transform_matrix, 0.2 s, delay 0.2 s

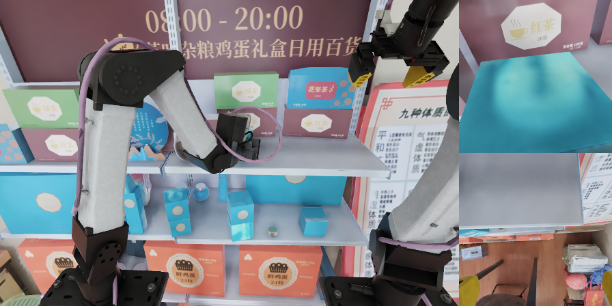R 274 -296 565, 50 0 -86, -1 -100 0, 94. L 416 8 353, 95 -16 -27, -18 -98 -7, 73. Camera -246 0 670, 88 6 -47, 5 -100 -2
right matrix: 0.865 -0.013 0.502 0.274 -0.013 -1.000 -0.004 -0.296 0.502 -0.003 -0.865 0.565; gripper: 0.094
left matrix: 0.253 -0.180 0.950 0.416 -0.111 -0.981 -0.157 0.008 0.961 -0.065 -0.269 0.353; gripper: 0.073

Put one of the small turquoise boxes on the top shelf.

left matrix: 0.214 -0.198 0.956 0.421 -0.071 -0.980 -0.187 0.000 0.974 -0.027 -0.224 0.370; gripper: 0.033
